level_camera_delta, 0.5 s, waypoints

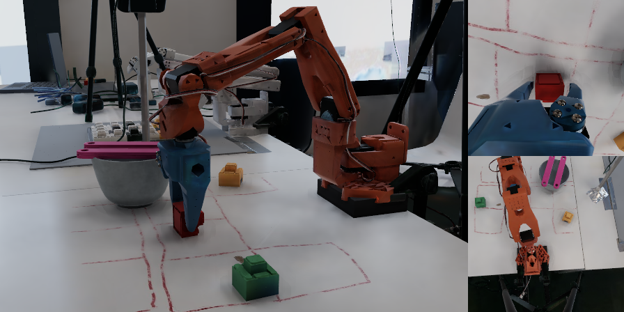R -55 212 552, 0 100 5, -43 -4 90, 41. Camera 233, 0 25 97, 100 0 0

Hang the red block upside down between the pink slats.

R500502500512500479501
